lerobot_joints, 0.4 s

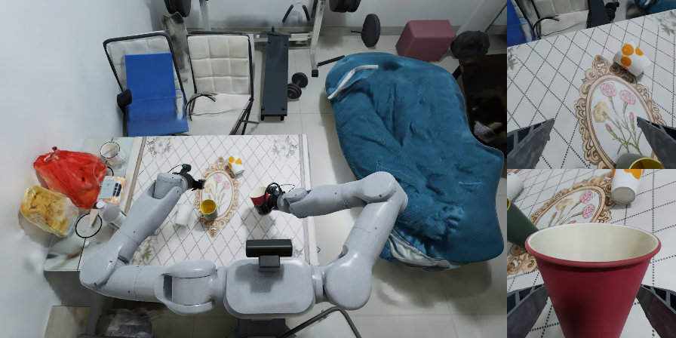R joints 10 -56 -51 -111 115 -1 -14, 388 1 107, 34 54 -77, 65 -73 -22, 76. L joints 69 -16 -60 -112 -90 51 20, 456 289 194, 55 -16 -82, -28 -96 0, 83. Camera -103 35 1315, 48 0 -88, -1 -100 -1
{"right_j1.pos": 10.2, "right_j2.pos": -56.1, "right_j3.pos": -51.0, "right_j4.pos": -111.3, "right_j5.pos": 115.5, "right_j6.pos": -1.4, "right_j7.pos": -13.6, "right_grip.pos": 92, "left_j1.pos": 68.7, "left_j2.pos": -15.7, "left_j3.pos": -59.8, "left_j4.pos": -112.2, "left_j5.pos": -89.7, "left_j6.pos": 51.4, "left_j7.pos": 20.1, "left_grip.pos": 100}

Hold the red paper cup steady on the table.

{"right_j1.pos": 4.7, "right_j2.pos": -57.3, "right_j3.pos": -52.3, "right_j4.pos": -110.1, "right_j5.pos": 106.1, "right_j6.pos": -12.1, "right_j7.pos": -14.1, "right_grip.pos": 84, "left_j1.pos": 68.7, "left_j2.pos": -15.7, "left_j3.pos": -59.8, "left_j4.pos": -112.2, "left_j5.pos": -89.7, "left_j6.pos": 51.4, "left_j7.pos": 20.1, "left_grip.pos": 100}
